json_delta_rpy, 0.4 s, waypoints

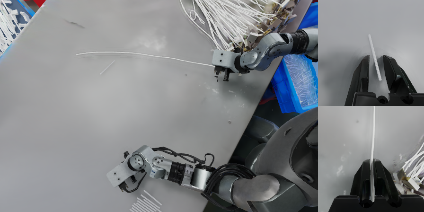R 288 -132 78, 47 12 -87, 52 -84 17, 3. L 285 381 11, 14 63 -77, 98 -20 1, 22. Camera 245 226 773, 14 -15 -98, -73 -68 0

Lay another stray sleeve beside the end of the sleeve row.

{"right": {"position": {"x": 2.7, "y": 1.1, "z": 2.7}, "rotation": {"roll": 0.4, "pitch": -0.6, "yaw": -0.1}, "grip": 0.00}, "left": {"position": {"x": -1.6, "y": -0.3, "z": -3.9}, "rotation": {"roll": -0.2, "pitch": 0.6, "yaw": -0.1}, "grip": 0.00}}
